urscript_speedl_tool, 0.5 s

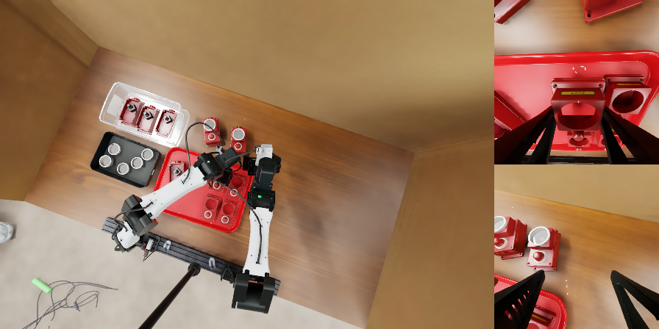R 52 818 127, 1 70 71, 100 3 -5, 92. L -121 882 53, -1 100 -3, 95 0 -32, 56. Camera 944, 0 99 11, 100 0 0

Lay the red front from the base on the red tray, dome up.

speedl(in_tool([-0.013, 0.000, 0.005, 0.00, -0.02, 0.00]), a=5) # right
rq_move(0) # right
speedl(in_tool([-0.003, -0.002, 0.030, 0.00, -0.01, 0.00]), a=5) # left
rq_move(131) # left
